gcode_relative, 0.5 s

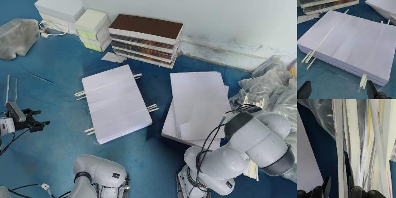R 268 -642 111, 19 -6 -98, -33 -94 0, 34. L 274 594 368, 52 -50 -69, -70 -72 0, 89. Camera -86 21 1237, 47 0 -88, -1 -100 -1

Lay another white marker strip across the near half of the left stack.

T1 G91 G1 X4.4 Y-0.1 Z-22.2 A0.0 B0.0 C0.0 S33.6
